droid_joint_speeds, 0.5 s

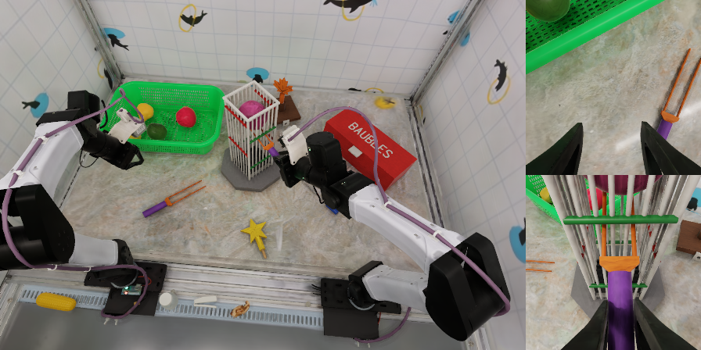R joints 35 69 41 -3 -9 -4, 295 -69 184, 61 60 -51, 70 -71 0, 18. L joints 13 78 60 -55 16 38, 287 329 140, 35 -20 -92, -45 -89 3, 41. Camera -156 -47 829, 52 2 -85, 8 -100 2

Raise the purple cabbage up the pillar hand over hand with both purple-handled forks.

[0.00, 0.00, 0.00, 0.00, 0.00, 0.00, 1.00, 0.23, -0.33, -0.50, 0.04, 0.27, 0.55, 0.58]
